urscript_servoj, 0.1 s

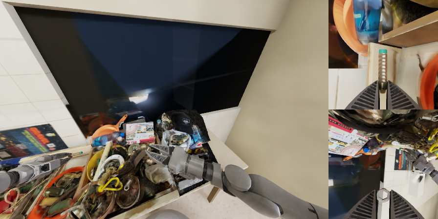R joints -69 -66 -26 -143 -147 -3 -7, 345 94 316, 42 90 -8, -91 42 -9, 23. L joints 99 48 -44 -89 22 -20 -27, 429 648 140, 79 5 -61, -58 -23 -78, 13. Base. Camera 51 24 711, 86 0 -50, 0 -100 0
servoj([-1.2127, -1.1583, -0.4608, -2.4898, -2.5653, -0.0518, -0.1276]) # right
rq_move(205) # right
servoj([1.7361, 0.8414, -0.7644, -1.5460, 0.3767, -0.3563, -0.4708]) # left
rq_move(227) # left
set_base([0.000, 0.000, 0.0000])

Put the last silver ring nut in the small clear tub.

rq_move(217) # right
servoj([1.5470, 0.9429, -0.6020, -1.4147, 0.3115, -0.2279, -0.6573]) # left
rq_move(255) # left
set_base([0.000, 0.000, -0.0002])
